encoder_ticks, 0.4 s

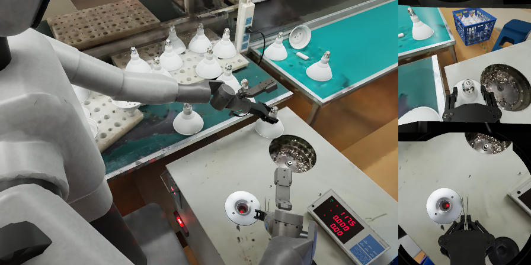R joints 47 58 -81 -86 52 30 17, 445 -231 53, 33 37 -87, 75 -66 0, 7. L joints -46 -2 29 -26 -21 13 -2, 711 70 83, 81 -25 -53, -29 -96 0, 59. Camera 114 -396 811, 32 56 -77, 87 -50 0
2582,2710,1126,1073,2635,2386,2239,7,1519,2021,2382,1748,1814,2194,2031,59

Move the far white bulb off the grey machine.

2564,2705,1136,982,2671,2426,2140,0,1519,2021,2382,1748,1814,2194,2030,3
